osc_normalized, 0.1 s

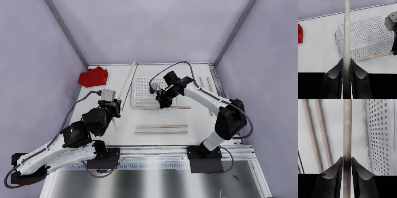R 261 -55 144, -2 60 -80, 98 -15 -14, 14. L 202 168 315, 94 -27 -18, -28 -96 0, 10. Camera -114 14 860, 51 1 -86, -1 -100 -2

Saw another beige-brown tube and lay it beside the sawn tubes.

[-0.077, -0.025, -0.038, 0.007, -0.003, 0.027, 1.00, 0.000, 0.000, 0.000, 0.000, 0.000, 0.000, 1.00]
